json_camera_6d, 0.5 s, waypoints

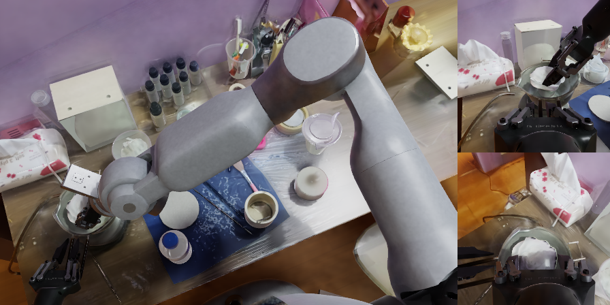R -315 112 873, -54 18 82, 25 -90 36, 67. L -331 190 842, -1 -60 80, 100 -1 1, 20. Camera 999, 0 -37 -93
{"right": {"position": [-0.315, 0.112, 0.873], "rotation": [-0.806, -0.399, -0.438, 0.251, -0.900, 0.358], "gripper": 0.067}, "left": {"position": [-0.331, 0.190, 0.842], "rotation": [-0.003, -0.803, -0.597, 1.000, -0.008, 0.007], "gripper": 0.020}}

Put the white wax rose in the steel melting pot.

{"right": {"position": [-0.314, 0.117, 0.885], "rotation": [-0.807, -0.397, -0.436, 0.251, -0.900, 0.356], "gripper": 0.025}, "left": {"position": [-0.331, 0.190, 0.842], "rotation": [-0.001, -0.802, -0.597, 1.000, -0.008, 0.008], "gripper": 0.020}}
